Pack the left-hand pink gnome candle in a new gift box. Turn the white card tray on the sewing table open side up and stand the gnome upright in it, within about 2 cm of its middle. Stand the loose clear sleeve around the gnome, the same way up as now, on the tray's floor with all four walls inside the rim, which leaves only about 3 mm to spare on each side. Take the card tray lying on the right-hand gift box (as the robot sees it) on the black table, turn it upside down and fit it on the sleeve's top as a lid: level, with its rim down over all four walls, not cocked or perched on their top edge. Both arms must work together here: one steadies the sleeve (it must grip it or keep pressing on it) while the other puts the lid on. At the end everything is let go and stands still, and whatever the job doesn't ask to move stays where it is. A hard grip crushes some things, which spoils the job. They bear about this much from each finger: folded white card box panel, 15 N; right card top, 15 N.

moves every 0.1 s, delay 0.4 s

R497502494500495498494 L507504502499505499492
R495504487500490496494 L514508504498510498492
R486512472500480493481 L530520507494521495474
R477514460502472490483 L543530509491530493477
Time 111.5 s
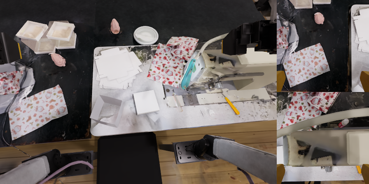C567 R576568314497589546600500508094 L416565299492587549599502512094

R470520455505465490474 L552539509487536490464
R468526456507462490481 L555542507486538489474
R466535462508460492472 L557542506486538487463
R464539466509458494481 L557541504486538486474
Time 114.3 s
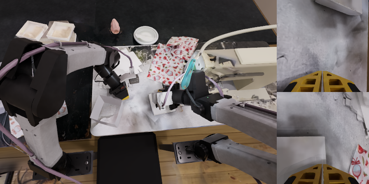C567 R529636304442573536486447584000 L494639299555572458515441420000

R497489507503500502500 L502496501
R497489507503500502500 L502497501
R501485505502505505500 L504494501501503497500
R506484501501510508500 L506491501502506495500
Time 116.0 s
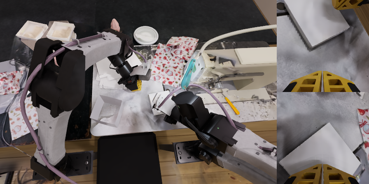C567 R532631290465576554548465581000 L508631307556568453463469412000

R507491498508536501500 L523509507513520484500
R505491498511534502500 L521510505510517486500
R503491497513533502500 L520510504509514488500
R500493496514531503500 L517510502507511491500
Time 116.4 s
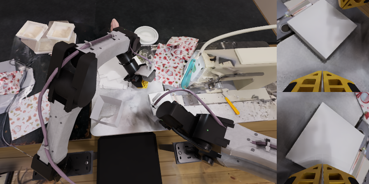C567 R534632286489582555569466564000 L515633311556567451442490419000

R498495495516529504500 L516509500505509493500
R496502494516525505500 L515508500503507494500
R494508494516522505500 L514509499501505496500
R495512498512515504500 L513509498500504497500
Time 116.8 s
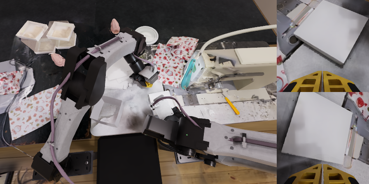C567 R537631282512580559581458541000 L521635313557566450430506429000

R496514501509509503500 L512509497500503498500
R498509503507504502500 L510508496499502498500
R501506503506501499500 L508507496
R502503503505500498500 L506506497
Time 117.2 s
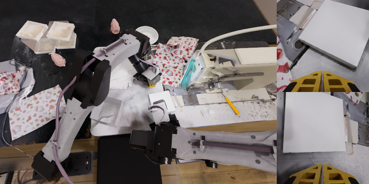C567 R536633278527573562587454517000 L525636314557565450427513433000

R502502503505499498500 L504507498
R502501503504499498500 L504507498
R502500503504499498500 L504507498
R502500503504499498500 L504507498
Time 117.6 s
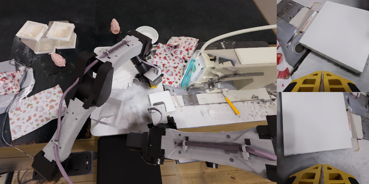C567 R535636278530572563589455510000 L527637313557565449426514434000

R502500503504499498500 L503506499
R502500503503499498500 L502502500
R502500502 L502499500
R502501501 L501498501
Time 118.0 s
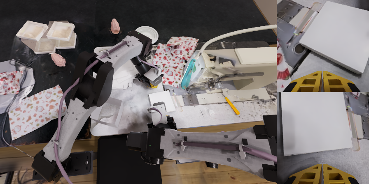C567 R535637278530572563589455509000 L527638313557564449426513434000

R502501500
R502501500
R502501499
R502501499
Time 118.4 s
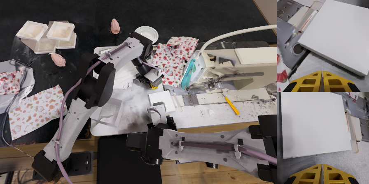C567 R535637279530569565588454509000 L528639313557564448426513434000

R502501499
R502501500
hold
hold
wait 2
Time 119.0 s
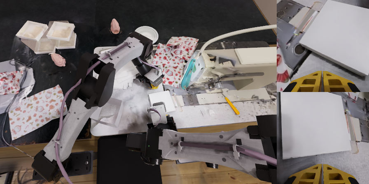C567 R535637279530569566588453509000 L528639313557564448426514434000

R500507499498499500500 L498505497501500501500
R501514498497497499500 L496510495501500502500
R502512499497497497500 L495508491500500503500
R503507501497498496500 L496500491500500503500
R500502502498499498500 L496500491500500505500
R500501503 L496501490500500505500
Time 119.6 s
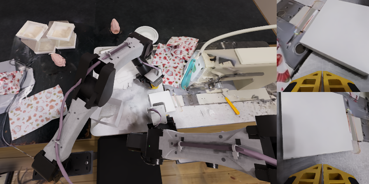C567 R535637279530569566588454508000 L529639313558564449426515435000

R500501503 L496501491501500505500
R501501502 L495501492500500506500
L495501493500500506500
L495501495500500506500
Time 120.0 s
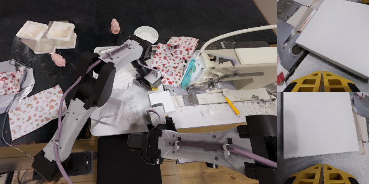C567 R535640279529570566588453512000 L529641312559562449426516434000

L495501495500500506500
L495501495501500506500
L495501496501500505500
L496501498501500504500
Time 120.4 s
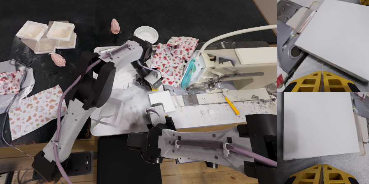C567 R535640279529570566587453512000 L529641311560562449426517434000

L497500500
L497500501
L498500501
L498500501
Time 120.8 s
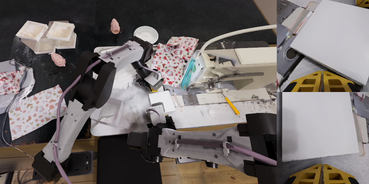C567 R535640279529570565587452512000 L528641310557564448426514435000

hold
hold
hold
hold
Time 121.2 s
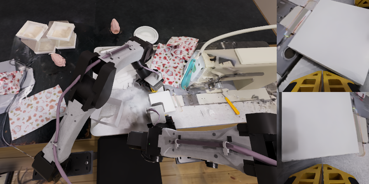C567 R535640279529570565587452512000 L528641310556565449425513435000

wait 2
R498499504 L501500498
R497498508501499501500 L502499495499500500500
R497497509 L502499493
R497496508502498500500 L503499491497500500500
R498495506502498500500 L504499492
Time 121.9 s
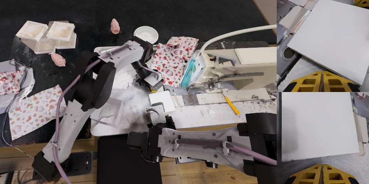C567 R535640279529570565587452512000 L528641309556565449425513435000

R497495505503498500500 L505499494
R495495506503496501500 L504499497500499498500
R493495507503493501500 L504499500502497496500
R491494510503488501500 L498499501507497494500
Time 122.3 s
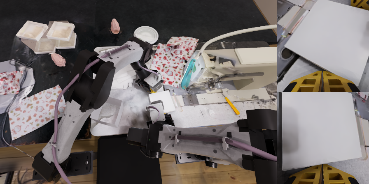C567 R535641281529571564587453512000 L527641309556565449426512434000

R489493511503484502500 L492499501509496493500
R489492512503481501500 L485498498509496494500
R491492512503480499500 L482498494508496495500
R493491512503479497500 L482497491508497495500
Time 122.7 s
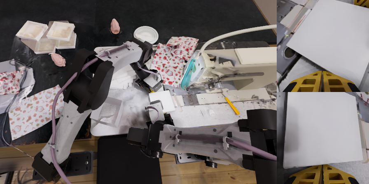C567 R534641282526571566587453516000 L528641310559566453427519434000

R493490512503479496500 L484496489508498496500
R494490512503480496500 L486496487507499496500
R494490512503482497500 L488495486507500496500
R496490510503487498500 L493495484503501496500
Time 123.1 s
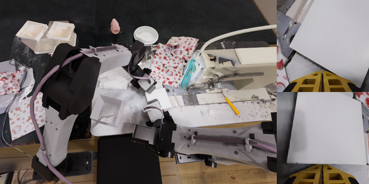C567 R530641285511571570585457530000 L522641313566569469432536436000

R498491507503491498500 L496495483499502497500
R498492505503495499500 L502495485496503496500
R497492505503497501500 L506494487496503495500
R496491504503499503500 L507494488496503495500
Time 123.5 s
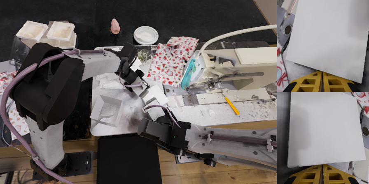C567 R530641288499571570578456545000 L515641312567572482435545439000

R495491504503500504500 L507494488496503495500
R495491504503500504500 L507494489496503495500
R495491503503500504500 L508494489496503495500
R495492503503500504500 L508494489496503495500
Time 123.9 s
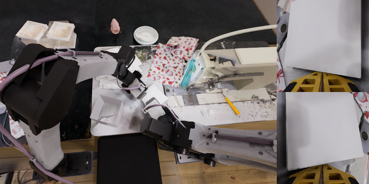C567 R530641288498571570574453549000 L513641311566573484435545439000

R495493503502501503500 L508494490496503495500
R496495503 L508494489496503495500
R496495503 L508494490496503495500
R496495503 L508494490496503495500
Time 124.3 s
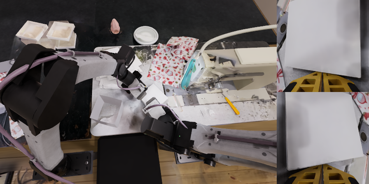C567 R530640289497571571573454550000 L513641311566573484435545439000

R496490503501500501500 L508490489495503495500
R497486503501499500500 L507485488495502495500
R492478505502496501500 L505477490496500495500
R485472508502493503500 L502470494497498495500
R475469513502490504500 L497467500498495494500
R467469517502488505500 L491469503498493494500
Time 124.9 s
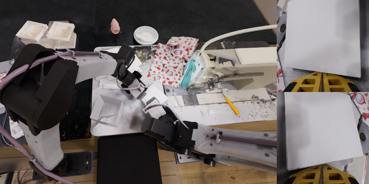C567 R531640289497570571573453550000 L513641310566573483435545438000

R458472522502484505500 L482475506498491494500
R451474525502481505500 L477478509498490494500
R448478529502479504500 L473483511498489494500
R447484530501478502500 L473487512498489494500
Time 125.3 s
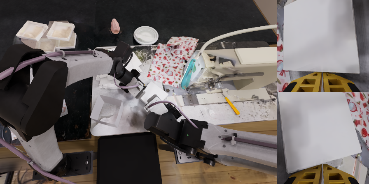C567 R530634291494570572571453553000 L510636311567573486438545435000

R446490531500476500500 L472489514498488494500
R444493531500475500500 L471489516498488493500
R443495530499474500500 L471488519499488493500
R444497529498474500500 L472488520500488492500
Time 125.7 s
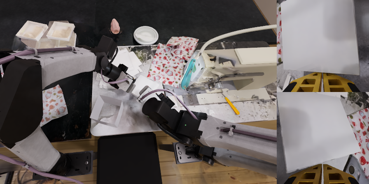C567 R520629299482566572565453560000 L497632316568573497449545427000

R445498528498474501500 L474487522501488492500
R446499527498474501500 L475487522501488493500
R448500526497475501500 L476486523501489493500
R448500525497475502500 L477487524501489493500
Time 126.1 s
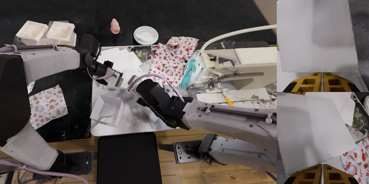C567 R510628310473566571556450567000 L484634321567574506460543419000

R452499523497478503500 L481487524501490493500
R456500521498480503500 L486488524502492493500
R464500514498484503500 L494488521502495494500
R470501508497487503500 L501489517502498494500
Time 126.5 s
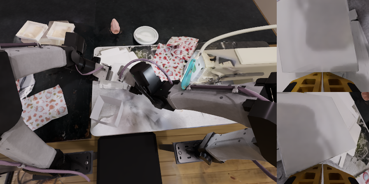C567 R498629324462567564540449576000 L470634329565573519476544413000

R475502500497490503500 L507491512501500493500
R478502496496492503500 L509493510501502493500
R479502493496492503500 L510493509501502493500
R479502493496492504500 L510492509501502493500
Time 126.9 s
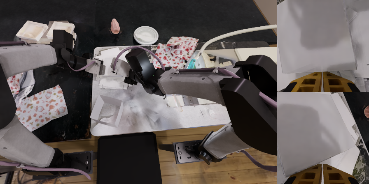C567 R491628333456566560531448580000 L462633334563573527486545412000

R479502493496492504500 L510491509502502493500
R479503493496492504500 L510491509502502493500
R481502492496493504500 L510492506501503494500
R483502491496493504500 L511491506501503494500
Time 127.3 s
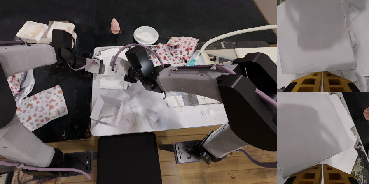C567 R490628334455567560530448580000 L461633335562573527487544411000

R483501491497493503500 L511491505501503494500
R483501491497493503500 L511492504501503494500
R484501491497493503500 L511493501501503494500
R484501491497493504500 L511493501500503494500
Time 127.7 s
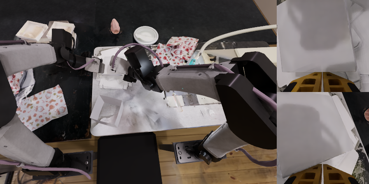C567 R489628335455567559529448580000 L461633336562573528488545411000

R484500491497493504500 L511493501500503494500
R481499490496493505500 L513492499499503493500
R479496489496492506500 L514491498498503492500
R479494489491492510500 L515490495492498490500
R478493488487493514500 L516488493486494488500
R478488488482493520500 L517483493480492485500
R478482488479494525500 L517478494477492482500
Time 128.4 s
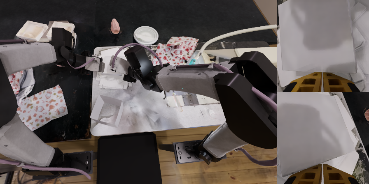C567 R489629335455567559529449581000 L461632337562573529488545412000

R478478488477494529500 L517476497475492478500
R478476487476493531500 L518477498474492476500
R479477484473492532500 L517476500473491475500
R481477482471492532500 L516475501472490475500
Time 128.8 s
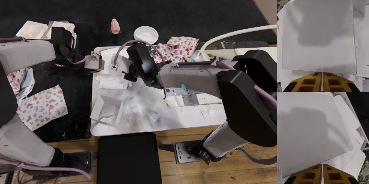C567 R489629335449569552533460585000 L461631335563574523498531405000

R482481480468492530500 L514475504472487476500
R484487477464492527500 L511477507472486478500
R486493473459493523500 L508478507470483483500
R487498469454494519500 L506480508467481487500
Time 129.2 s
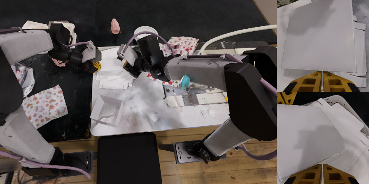C567 R490625336434563540542488590000 L462628332573568509513499401000

R488496469450497514500 L505480506464478492500
R488493472448499511500 L503482506461476496500
R487488478449501509500 L503485503457475498500
R488485484451502508500 L503489502454475499500
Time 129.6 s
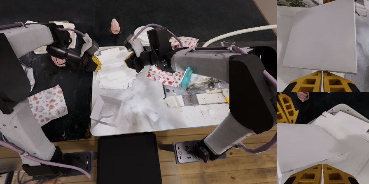C567 R491620337421556525545524586000 L464623331583556499524463410000

R489486488453504506500 L503494501453476500500
R490487491455505504500 L502499500453477500500
R491488493457506502500 L502501499454478501500
R491488496458507501500 L501502499455479502500
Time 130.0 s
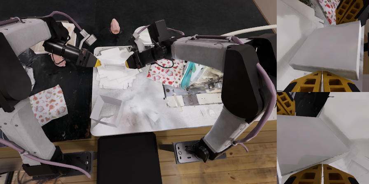C567 R491621333420559500548566558000 L464618331585553497541432439000

R491490500462507501500 L501504501459482502500
R491493503466507500500 L500506503463484502500
R490497503477504502500 L500510504474488502500
R489500503486502504500 L499512505483492502500
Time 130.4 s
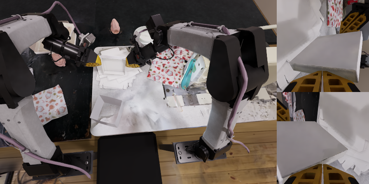C567 R492619332421557479555582516000 L465616330586551492550414488000

R489503500492500505500 L499515505491496502500
R489507497495499506500 L499519505496498501500
R490511497496498505500 L499523507499499501500
R491514498497498505500 L498525510501500501500
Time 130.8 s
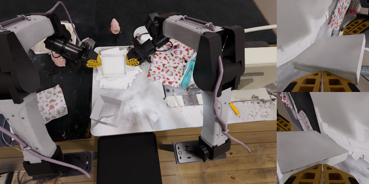C567 R492620334422554469560579488000 L465617330587548488549417525000

R490514504503494504500 L497524515505499503500
R489511511511491504500 L496522521511498506500
R486508516522487504500 L495516522517497509500
R485509515529484503500 L494515516518496511500
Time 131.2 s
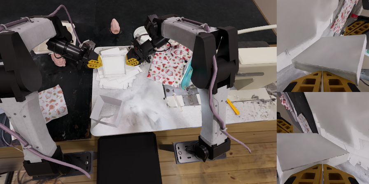C567 R491623337421553469559579486000 L465621332587548489549418529000

R483511513533482503500 L493509509519494514500
R482515510535481502500 L492503506520493516500
R483519505532482500500 L493500501517492517500
R483520499528483500500 L494501498515491516500
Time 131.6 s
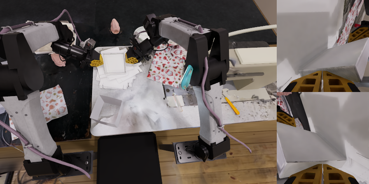C567 R490627344423557473559581502000 L463629341585553501552416516000

R485522490518484499500 L495506494509491514500
R486522483511485499500 L496509492505492512500
R486521483504488499500 L496510493501494508500
R486523484499490500500 L496510495499495506500
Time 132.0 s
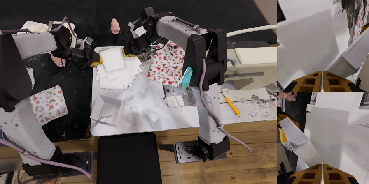C567 R487628353424563487554573542000 L461632344577560521562421498000

R487521484496492500500 L496505498500496505500
R488514484496494501500 L495501501501497505500
R488508484497495501500 L495498503502498505500
R489507484497495501500 L495497504503498505500
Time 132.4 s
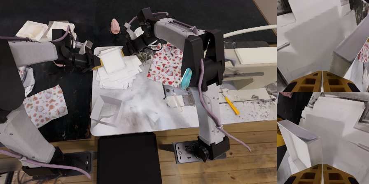C567 R485631354426566491550564557000 L461634342571564529567426498000

R489507484497495501500 L495496504503498505500
R489507484497495501500 L495496504503498505500
R490507485496496501500 L496495503503499504500
R491506486496496501500 L498495503503500502500
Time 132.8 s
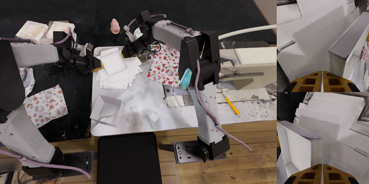C567 R485634354427567489550564558000 L461637340571565528567426501000

R492505488496497501500 L500495502
R493504489497497501500 L502495502
R493503490497497502500 L502494502
R493503490497497502500 L502494501
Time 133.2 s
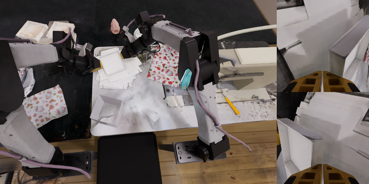C567 R484635353427567488549564559000 L460637341567568529571429502000

R499504493497498501500 L497495500502500500500
R505504497497499500500 L491497498501500501500
R508502498 L488495497
R510499502 L485495496
R514485507 L480486494
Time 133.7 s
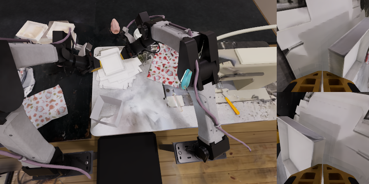C567 R484635353427567487549564559000 L459637341567568530571430502000

R518472512 L476478493
R519457506507500499500 L462473496505496506514
R517448497513498498500 L452471500510492512510
R510441474521495495500 L441479501514487522525
